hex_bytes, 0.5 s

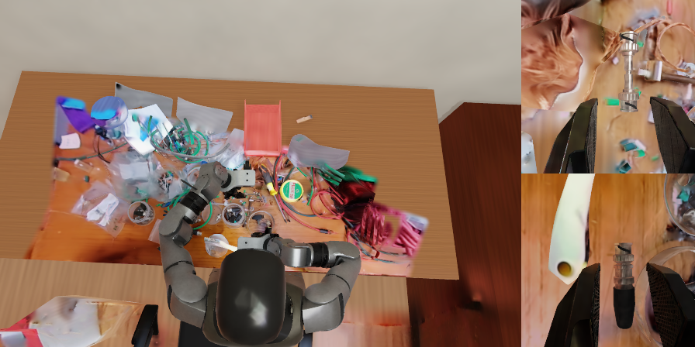R -13 1021 117, -47 85 23, 4 -24 97, 27. L -40 1023 274, 47 88 -6, 1 -8 -100, 33. Camera 1051, 1 95 31, 100 -1 0

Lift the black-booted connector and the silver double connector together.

7FC7FE8A6800800800AE77FD80689A8008008009CA
